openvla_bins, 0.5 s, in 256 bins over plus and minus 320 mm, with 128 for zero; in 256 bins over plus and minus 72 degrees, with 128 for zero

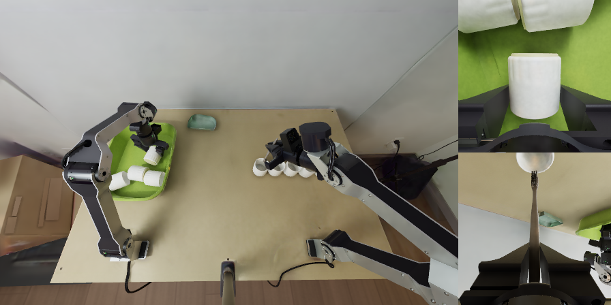R 137 -23 560, -48 -25 84, -79 54 -29, 10. L -337 5 747, -6 61 79, -96 -25 13, 61. Camera 702, 1 -46 -89

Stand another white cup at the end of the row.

128 128 128 128 128 128 0 133 117 104 127 129 131 58
